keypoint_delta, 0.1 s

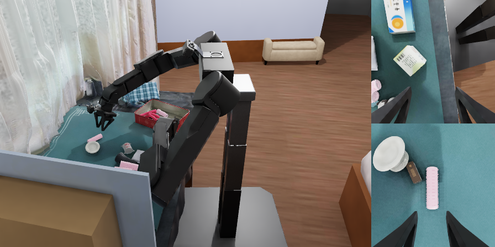R -418 974 1393, -33 88 -34, -72 0 69, 39. L -61 918 1133, 7 96 25, 95 1 -30, 61. Base. Camera 1035, 0 56 83, 100 0 0

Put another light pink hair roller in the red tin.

R495509498502501498496500504 L500500500504500499496500502 B500500500
